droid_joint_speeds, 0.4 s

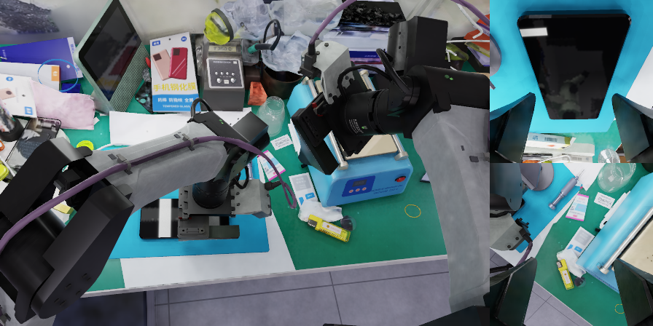R joints -7 82 79 -60 -27 -47, 320 -215 208, 45 40 -80, 71 -70 5, 86. L joints -46 119 86 -58 0 46, 266 -7 28, -2 1 -100, -100 2 2, 87. Camera -5 3 725, 47 -16 -87, -7 -99 14

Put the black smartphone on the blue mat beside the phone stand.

[0.00, 0.00, 0.00, 0.00, 0.00, 0.00, 0.00, 0.00, 0.03, -0.08, 0.10, 0.00, 0.00, 0.00]
